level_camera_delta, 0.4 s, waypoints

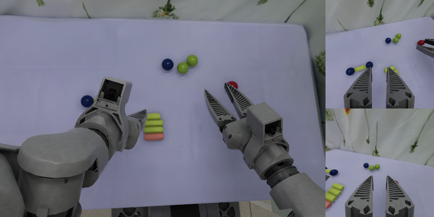R 172 551 166, -27 55 79, 95 -1 32, 49. L -52 551 115, 15 90 40, 96 -3 -28, 57. Camera 622, 5 98 21, 100 -5 0

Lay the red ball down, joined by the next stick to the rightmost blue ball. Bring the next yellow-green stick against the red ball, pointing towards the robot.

R548508505502511501502 L531507495497480501511
